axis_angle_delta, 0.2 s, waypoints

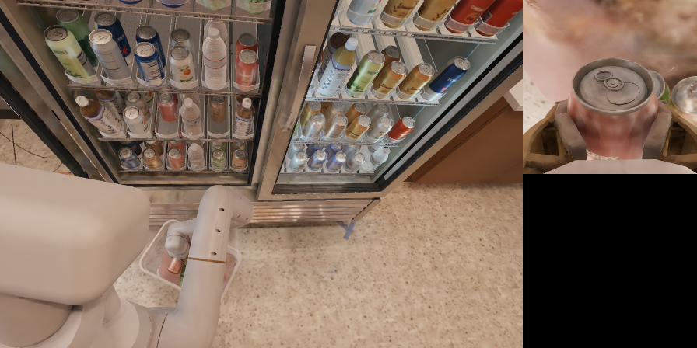R 335 23 232, -10 4 -99, -32 -95 -1, 70. Camera 22 -244 1650, 53 -6 -85, 8 -99 12

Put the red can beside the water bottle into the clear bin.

position: 0.2 0.1 0.4; rotation: -0.51 -0.85 0.12 0.9; gripper: 8.4
